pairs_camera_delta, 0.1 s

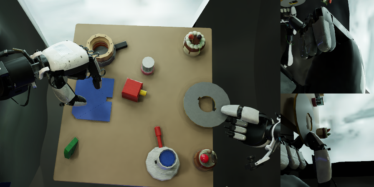R 241 47 894, -52 -81 26, 2 -32 -95, 4, tips 44 88 62, 44 58 68, 22 75 5, 35 74 -9, 46 75 -28. L -124 -1 763, 69 69 22, 63 -72 28, 36, tips 39 -105 73, 39 -42 75, 22 -73 14, 36 -74 -2, 50 -73 -16. Camera 870, 3 -31 -95

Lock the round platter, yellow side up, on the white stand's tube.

R: position x=-4 y=-13 z=-29 rotation rx=+2.0 ry=-1.4 rz=-0.1 grip=-4 thumb thumb_x=+0 thumb_y=+0 thumb_z=+0 index index_x=+0 index_y=+0 index_z=+0 | L: position x=+11 y=-2 z=-10 rotation rx=+6.6 ry=+3.0 rz=+2.8 grip=-5
